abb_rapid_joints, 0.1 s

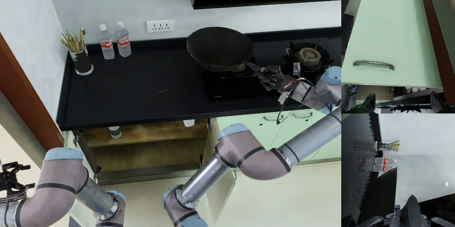R joints 21 -54 32 22 -24 -90, 536 -511 247, 70 71 0, 0 0 100, 17. L joints -6 -102 -88 -139 66 167, 275 469 0, 33 -82 -47, 93 37 0, 87. Camera -262 -51 1083, 59 -7 -80, -11 -99 0
T_ROB_R: MoveAbsJ [21.4,-54.1,32.4,22.1,-24.3,-89.7], vmax, fine, tool0;
T_ROB_R: g_MoveTo 16.5;
T_ROB_L: MoveAbsJ [-6.0,-101.7,-87.9,-139.0,65.5,166.7], vmax, fine, tool0;
T_ROB_L: g_MoveTo 86.9;

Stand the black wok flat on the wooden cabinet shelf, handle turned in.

T_ROB_R: MoveAbsJ [21.2,-56.6,35.8,21.3,-27.4,-89.6], vmax, fine, tool0;
T_ROB_R: g_MoveTo 0.2;
T_ROB_L: g_MoveTo 87.6;
